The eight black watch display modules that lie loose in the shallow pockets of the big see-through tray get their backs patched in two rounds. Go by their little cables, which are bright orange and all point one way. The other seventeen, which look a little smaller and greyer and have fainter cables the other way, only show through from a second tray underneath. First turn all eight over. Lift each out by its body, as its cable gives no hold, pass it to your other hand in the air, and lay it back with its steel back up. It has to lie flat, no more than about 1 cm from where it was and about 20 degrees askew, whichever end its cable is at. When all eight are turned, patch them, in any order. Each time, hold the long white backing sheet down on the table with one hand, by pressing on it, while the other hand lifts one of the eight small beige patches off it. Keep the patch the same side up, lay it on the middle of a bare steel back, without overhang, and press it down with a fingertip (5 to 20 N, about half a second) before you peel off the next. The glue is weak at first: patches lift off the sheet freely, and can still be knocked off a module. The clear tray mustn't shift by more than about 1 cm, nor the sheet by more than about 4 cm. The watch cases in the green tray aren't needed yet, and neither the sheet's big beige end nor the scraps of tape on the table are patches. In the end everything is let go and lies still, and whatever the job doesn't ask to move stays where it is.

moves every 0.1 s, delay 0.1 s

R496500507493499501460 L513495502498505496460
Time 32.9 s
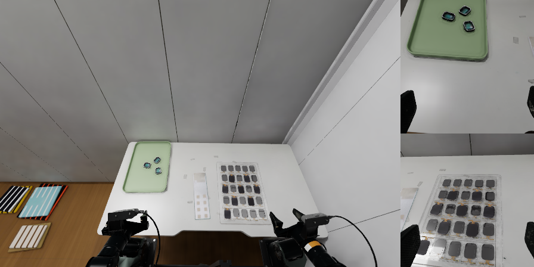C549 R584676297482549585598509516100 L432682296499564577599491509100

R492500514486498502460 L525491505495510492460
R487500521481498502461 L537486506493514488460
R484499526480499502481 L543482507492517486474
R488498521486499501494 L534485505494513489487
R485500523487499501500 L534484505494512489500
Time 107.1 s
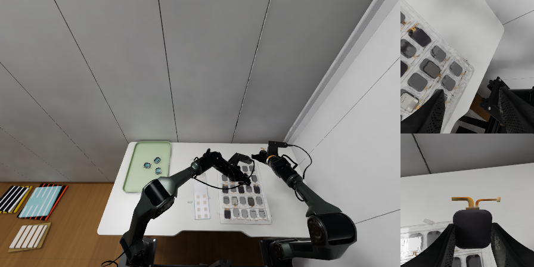C549 R587687374505567574600502491033 L555685332574566487545436438048

R472448487524490508490 L478459498481484490500
R468450481523488509504 L478460499481484489500
R465452477522487510500 L478461500481484488500
R463455472520485510490 L478462500481484488500
R461458469519484510490 L478462501482484488500
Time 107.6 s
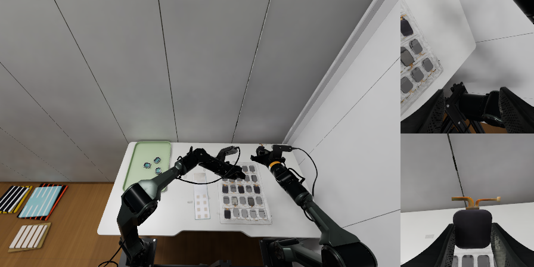C549 R576669368488542590599515506033 L545670330585552489547417469048

R463464468517485510504 L481466501483486489500
R465468467515485509500 L482470501485487489500
R470473470512487507490 L485475501487489491500
R471476469511487508490 L486478502488489491500
R471479467511486507504 L486478502488489491500
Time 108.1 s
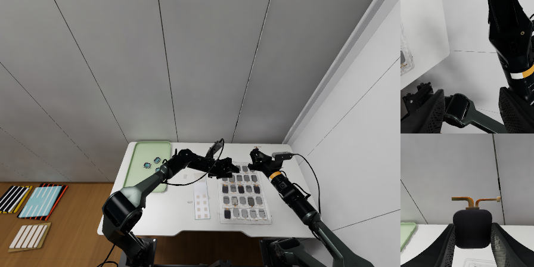C549 R563657356467522592593524527033 L538659329592539496539408496048

R471480467510486507500 L486479502488489491500
R471482465509485507490 L489481502489490491500
R472483465508486507490 L492484502490491492500
R475486467508487506504 L495486503492492493500
R480488473507489504500 L496488503493494494500
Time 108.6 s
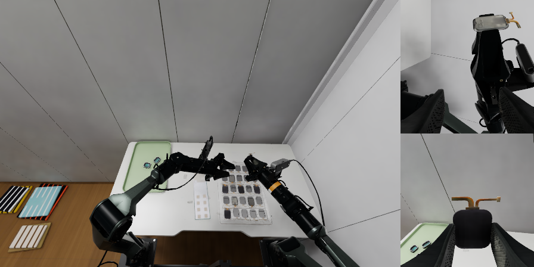C549 R552652343450509586584529546033 L533653329595530503529405515048

R483491478505492503490 L498491503496496496500
R485494481503493503490 L499494502498498497500
R487496484502494502504 L499495502
R491497487502496501500 L499495502
R492497489502497501490 L499495502
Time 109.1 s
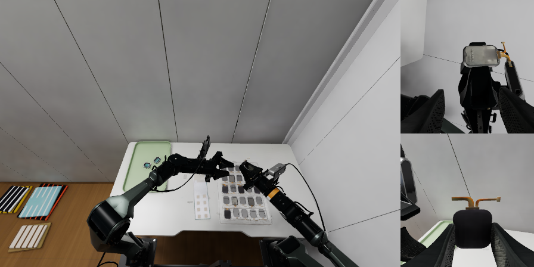C549 R545651336441504580577531556033 L533652330596527507525405520048

R494498490502497500490 L499496501
R495499491501498500504 L500496501
R495499491501497500500 L500497500
R495498491501498500490
R497497494
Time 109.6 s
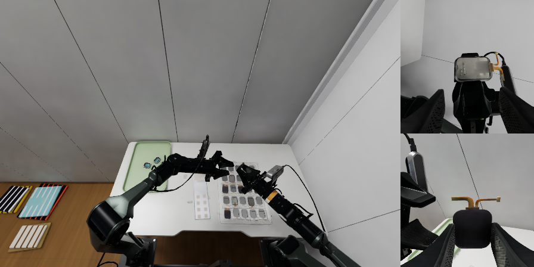C549 R542652333438504578575531558033 L532651330596526507524405521048

R499497495502499500504
R501497497
R501497497502499500490
R500496497
R500495497502499500504
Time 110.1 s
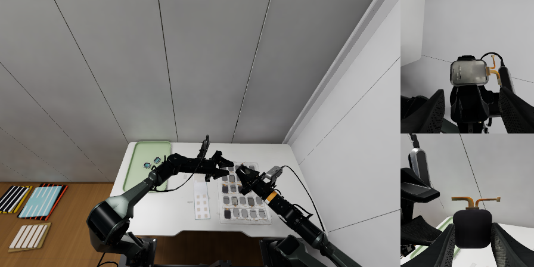C549 R541652332437504577574532559033 L532651330596526507524405521048

R500495497
R500496498502500501490
R500498499
R500499500501500500504
hold
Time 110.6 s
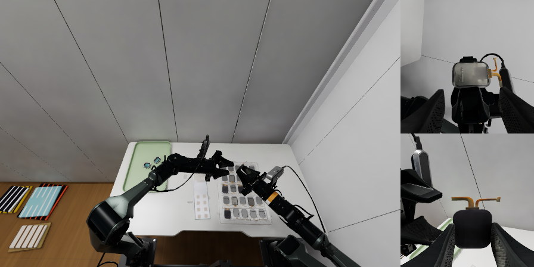C549 R542651332437503577574531560033 L532651330596526507524405520048

R499500500500500500490
L507502501500501500513
R500500500500500500504 L514503503500501500513
L512504503500501500507
R500500500499500500490 L514508502
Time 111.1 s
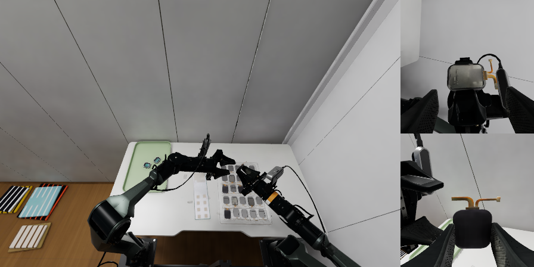C549 R542651331437502578574531560033 L534649331597525507523405519059

L515509502
R500500500500500500504 L515508502
L514508502
R500500500500500499490 L510508502
L510508502
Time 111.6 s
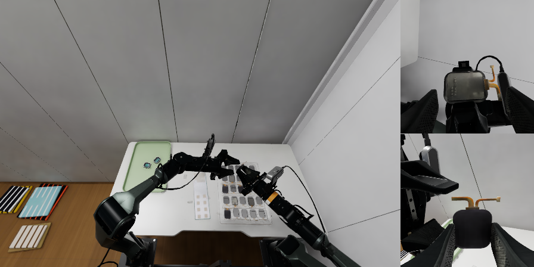C549 R541651331437502577574531559033 L538650331597525507523405519060

R500500500500500500504 L511508501
L512508501
R500500500500500500490 L511508501
L508507501
R500500500500500500504 L505506501
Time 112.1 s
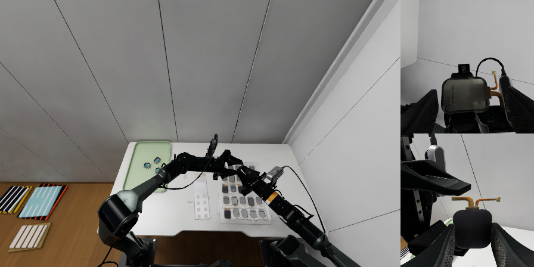C549 R541651331437503577574531560033 L541651332597525507523405519060

R500500500 L504506500
R500500500500500500490 L504506500
L504507500
R500500500500500500504 L503505500
L502503500
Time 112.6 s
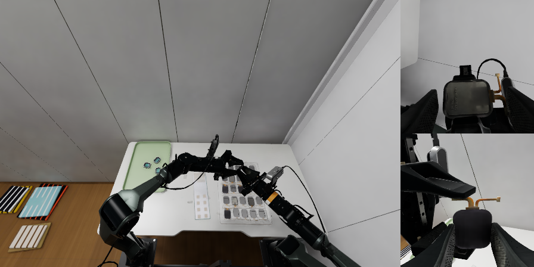C549 R541651331437503577574531560033 L542652332597525507524405519060

R500500500500500500490
hold
R500500500500500500504
hold
R500500500500500500490 L500500500500501500474
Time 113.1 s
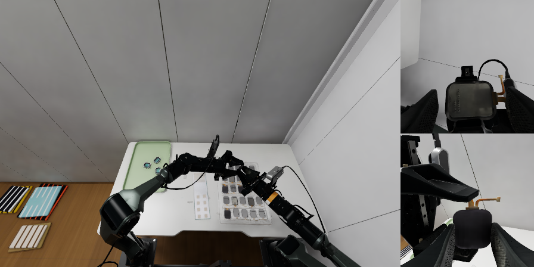C549 R541651331437503577574531560033 L542653332596526507524405520060

L500500500500501500474
R500500500500500500504 L499500500500501500487
L499499500500500500493
R500501500500500500490 L499499500500500500493
L499499500500500500493
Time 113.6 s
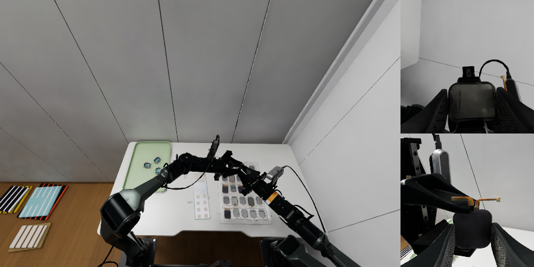C549 R542651331437502577574531560033 L542653332596526506524405520042

R500501500500500500504
hold
R500500500500500500490
hold
R500500500500500500515
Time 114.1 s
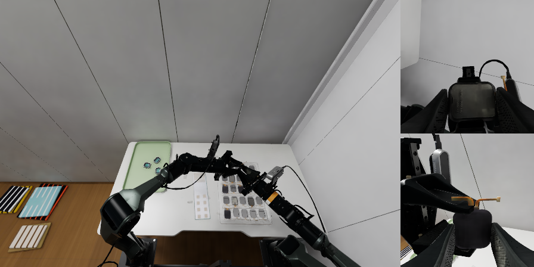C549 R542651331437502577574531560033 L542653332596526506524405520042

R500501500500500500515
R500501500500500500510
hold
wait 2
R505499494 L496500501502501500490
R511499487 L492501503504502501490
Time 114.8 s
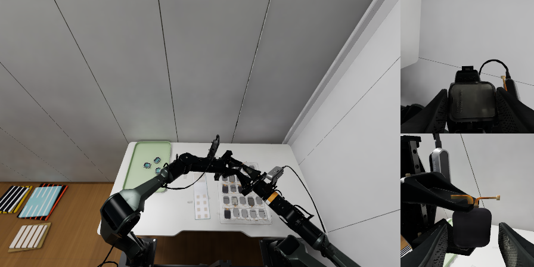C549 R542651331437503577574530560048 L543653332596526506524405520042

R522501496500505497500 L499506510511504503504
R532506510499511493500 L507512516518505505500
R536511523498515490500 L514517520521506506490
R536514528497517488500 L517522521521506507490
R529510525497515490500 L514520517516505505504
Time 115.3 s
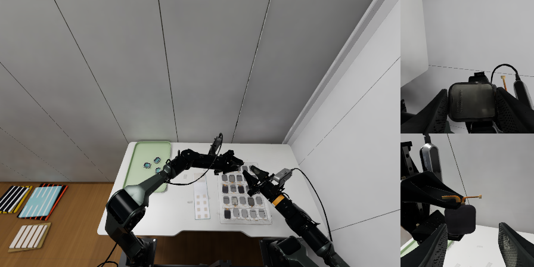C549 R551652332444505583581525553048 L544655336596529505529404501042

R529513526496515489500 L514520516516505505500
R532515528495515488500 L515521518517505505490
R529514525495514489500 L514518516516505505490
R531516524494514489500 L515521515516505505504
R533519524493514487500 L517523516517506505500
